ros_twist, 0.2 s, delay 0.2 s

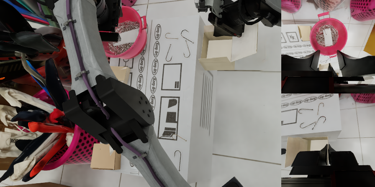R 360 -108 -30, 59 62 -52, 67 -73 -11, 2. L 502 74 130, 40 23 -89, 68 -72 12, 63. Camera 0 5 697, 46 20 -86, -55 -70 -46

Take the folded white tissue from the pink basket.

right_twist: {linear: {x: 0.004, y: 0.001, z: 0.001}, angular: {x: 0.00, y: 0.01, z: 0.01}}
right_gripper: {position: 0.000}
left_twist: {linear: {x: 0.001, y: -0.002, z: 0.003}, angular: {x: 0.02, y: -0.01, z: 0.02}}
left_gripper: {position: 0.062}
